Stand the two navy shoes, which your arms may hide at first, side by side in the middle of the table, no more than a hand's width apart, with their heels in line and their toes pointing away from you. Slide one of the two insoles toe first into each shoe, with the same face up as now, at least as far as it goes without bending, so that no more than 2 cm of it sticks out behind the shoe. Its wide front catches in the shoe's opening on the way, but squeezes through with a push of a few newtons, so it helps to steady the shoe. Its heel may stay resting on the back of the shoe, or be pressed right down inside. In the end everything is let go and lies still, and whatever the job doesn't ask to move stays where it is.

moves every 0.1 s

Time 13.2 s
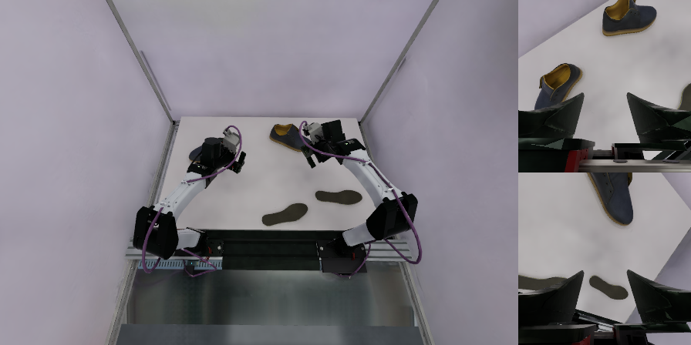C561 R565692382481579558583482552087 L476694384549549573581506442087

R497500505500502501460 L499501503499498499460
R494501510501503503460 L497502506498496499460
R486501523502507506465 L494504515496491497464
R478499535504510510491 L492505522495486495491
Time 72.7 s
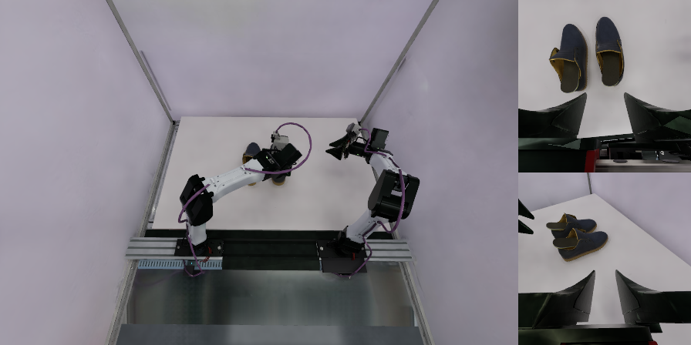C561 R582694397415519549550502586040 L519695371508569572599503486076

L499497502503499500500
L500495502503499500500
L500495502503499500500
L500496502
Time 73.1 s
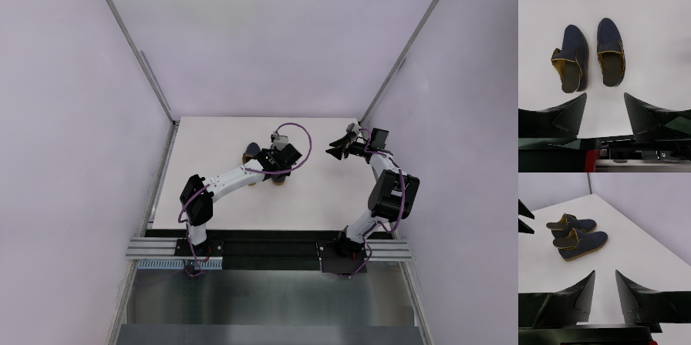C561 R582694397415519549550502586040 L519695371507568573599504487076

L501496501
L501497500
L501498499
hold
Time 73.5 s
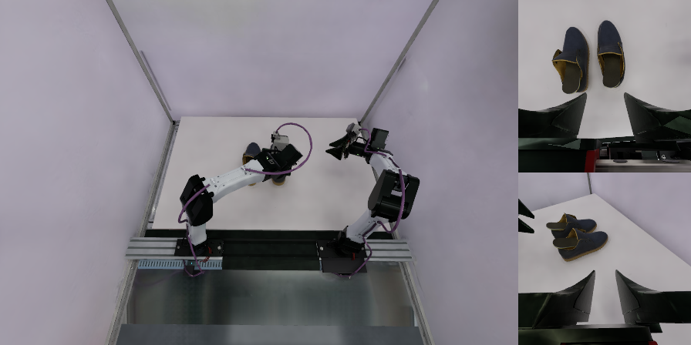C561 R582694397415519549550502586040 L519694371507567574599504487076

hold
hold
hold
hold
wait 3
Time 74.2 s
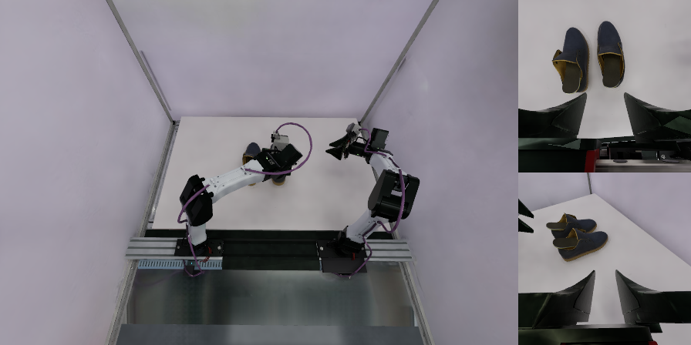C561 R582694397415519549550502586040 L519694371507567574599504487076

hold
hold
hold
hold
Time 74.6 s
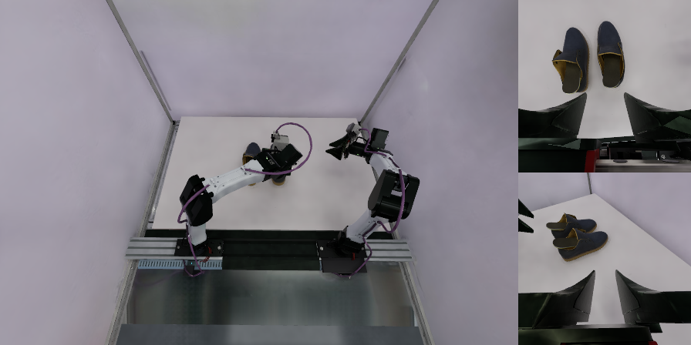C561 R582694397415519549550502586040 L519694371507567574599504487076

hold
hold
hold
hold
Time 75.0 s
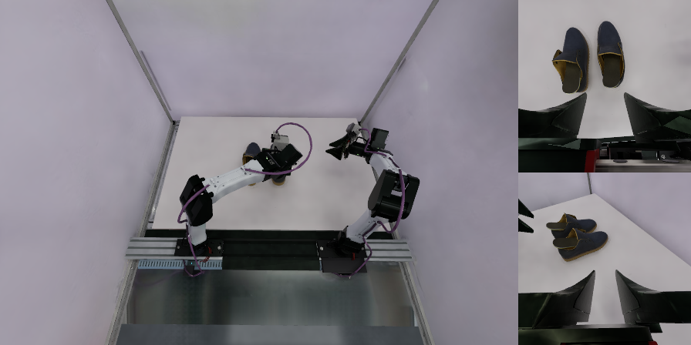C561 R582694397415519549550502586040 L519694371507567574599504487076

done
